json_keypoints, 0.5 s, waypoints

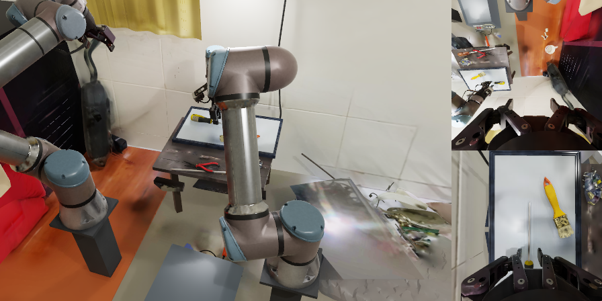R 577 64 52, -1 0 -100, -100 -3 1, 40. L 371 408 422, 46 -1 -89, 0 100 -1, 87. Camera -593 -321 938, 73 21 -65, 28 -96 0
{"right": {"points": [577.6, 63.9, 171.6, 606.8, 65.3, 51.4, 546.8, 63.5, 51.8]}, "left": {"points": [315.8, 408.6, 528.8, 371.6, 461.4, 422.1, 371.2, 353.9, 422.8]}}

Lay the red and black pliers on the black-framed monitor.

{"right": {"points": [562.8, 63.3, 216.5, 592.4, 64.8, 96.4, 532.4, 63.0, 96.6]}}
